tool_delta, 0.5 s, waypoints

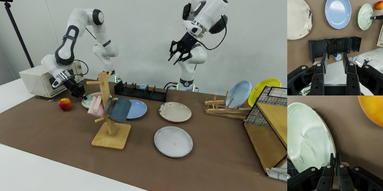R -413 497 805, 61 79 -12, -76 62 20, 5. L 166 218 764, -53 84 12, -82 -55 19, 34. Camera 529, 0 51 86, 100 0 0

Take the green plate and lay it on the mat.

R505504507499502498495 L498498502501500500499
